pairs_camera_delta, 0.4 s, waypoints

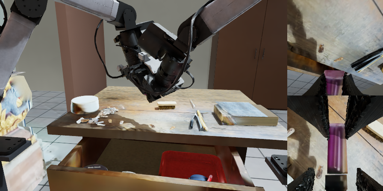R 39 1 642, -23 52 82, 82 -36 45, 49. L 8 -19 684, 33 93 13, 80 -35 48, 21. Camera 287, 0 -96 -29

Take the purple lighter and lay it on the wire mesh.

R: position x=+0 y=+0 z=+0 grip=-40 | L: position x=-1 y=+2 z=+1 rotation rx=+0.0 ry=+0.0 rz=+0.4 grip=-12
